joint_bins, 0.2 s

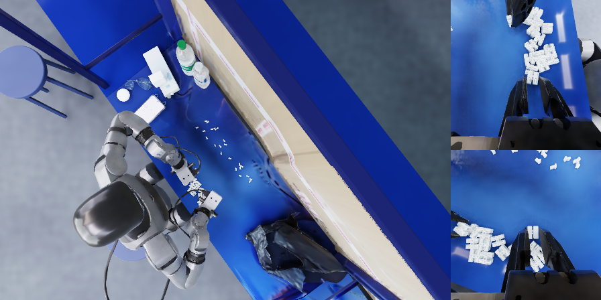R joints 6 -44 14 -48 72 61 -41, 178 -130 20, 53 19 -83, 35 -94 0, 18. L joints -44 53 -66 -39 -37 50 -14, 146 -12 17, -2 -65 -76, -100 1 2, 20. Camera 294 -46 1003, 3 4 -100, 81 -59 0

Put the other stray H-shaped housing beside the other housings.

127 129 129 129 129 129 126 98 129 128 128 127 128 130 130 102
